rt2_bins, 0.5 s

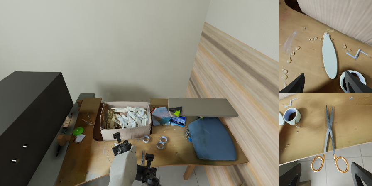R 525 32 68, 66 14 -73, -8 -96 -26, 73. L 656 187 64, 52 33 -79, 54 -84 0, 59. Base. Camera 155 59 916, 79 -1 -61, 0 -100 1

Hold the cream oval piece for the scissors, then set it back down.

0 130 120 126 128 128 127 111 137 139 114 130 131 138 124 128 128 128
